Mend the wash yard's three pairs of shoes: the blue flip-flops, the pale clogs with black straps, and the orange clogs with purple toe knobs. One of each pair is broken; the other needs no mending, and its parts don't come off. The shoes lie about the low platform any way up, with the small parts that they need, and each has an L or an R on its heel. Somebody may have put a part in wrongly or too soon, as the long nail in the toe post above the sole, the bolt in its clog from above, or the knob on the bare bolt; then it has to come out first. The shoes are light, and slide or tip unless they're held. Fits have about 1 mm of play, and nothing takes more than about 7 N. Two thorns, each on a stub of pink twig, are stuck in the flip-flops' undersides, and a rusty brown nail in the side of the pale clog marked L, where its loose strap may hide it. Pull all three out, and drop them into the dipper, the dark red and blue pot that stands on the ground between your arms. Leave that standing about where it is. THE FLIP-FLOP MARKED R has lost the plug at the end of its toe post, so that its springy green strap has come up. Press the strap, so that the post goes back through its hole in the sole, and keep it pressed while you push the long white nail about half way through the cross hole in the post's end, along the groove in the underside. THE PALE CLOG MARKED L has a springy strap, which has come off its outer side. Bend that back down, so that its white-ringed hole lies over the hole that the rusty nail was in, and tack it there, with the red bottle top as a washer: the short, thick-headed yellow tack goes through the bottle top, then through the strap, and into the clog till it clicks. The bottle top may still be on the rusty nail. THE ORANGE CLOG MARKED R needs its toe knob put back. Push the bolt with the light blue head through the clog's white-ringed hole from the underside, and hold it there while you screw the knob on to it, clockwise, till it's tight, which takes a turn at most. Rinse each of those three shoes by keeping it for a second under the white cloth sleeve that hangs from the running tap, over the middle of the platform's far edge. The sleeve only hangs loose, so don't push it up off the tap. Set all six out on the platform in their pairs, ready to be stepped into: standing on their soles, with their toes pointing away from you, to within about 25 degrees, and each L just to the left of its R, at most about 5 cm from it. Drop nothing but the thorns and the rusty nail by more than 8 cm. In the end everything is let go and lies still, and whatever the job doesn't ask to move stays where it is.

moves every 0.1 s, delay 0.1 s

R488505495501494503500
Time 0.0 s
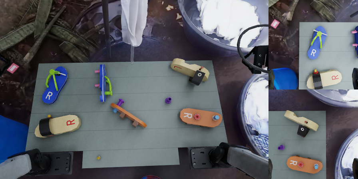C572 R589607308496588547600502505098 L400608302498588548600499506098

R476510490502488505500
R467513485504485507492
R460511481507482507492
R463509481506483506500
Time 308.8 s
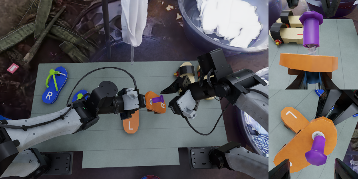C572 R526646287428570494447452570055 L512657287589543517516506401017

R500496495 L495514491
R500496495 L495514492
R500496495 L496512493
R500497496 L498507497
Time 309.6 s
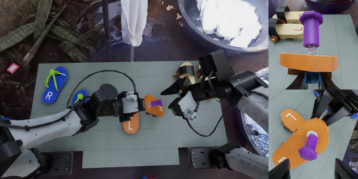C572 R526645286427568494448450569055 L511661285588545515514506401017

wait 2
R496505499497500501500
R493510497495500502500
R493510497495500502500
R494512498495500501500
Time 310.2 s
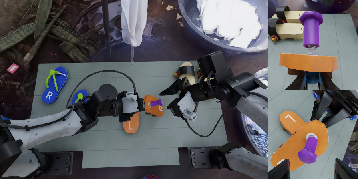C572 R525646285426567493448450569055 L511661285588545515514506401017

R493513500497500500500
R493514500
R495513500497501499500
R494511501498501499500
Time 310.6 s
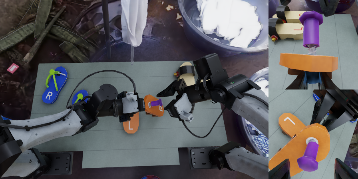C572 R523648285425565492449448569055 L511661285588545515514506401017

R493509501499500499500
R492509501499500499500
R496509501
R499509501498501498500
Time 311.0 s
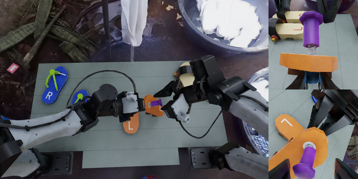C572 R520649285423564493449446567055 L511661285588545515514506401017

R500508502498501498500
R500507502
R500507502
R500507502
